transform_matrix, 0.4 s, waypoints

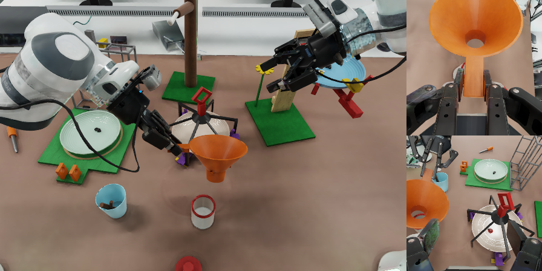R 377 -168 339, -1 82 -58, 100 1 0, 78. L 240 47 245, -27 -68 -68, -89 -10 45, 24. Camera -134 6 728, 65 -4 -76, -2 -100 3
right matrix: -0.003 1.000 -0.010 0.377 0.575 0.010 0.818 -0.168 0.818 -0.004 -0.575 0.339; gripper: 0.078
left matrix: 0.372 -0.888 -0.271 0.240 -0.729 -0.098 -0.678 0.047 0.575 0.450 -0.683 0.245; gripper: 0.024

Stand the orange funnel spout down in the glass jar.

right matrix: -0.003 1.000 -0.010 0.378 0.575 0.010 0.818 -0.168 0.818 -0.004 -0.575 0.339
left matrix: -0.013 -0.948 -0.318 0.229 -0.732 0.225 -0.643 0.060 0.681 0.225 -0.697 0.235; gripper: 0.000
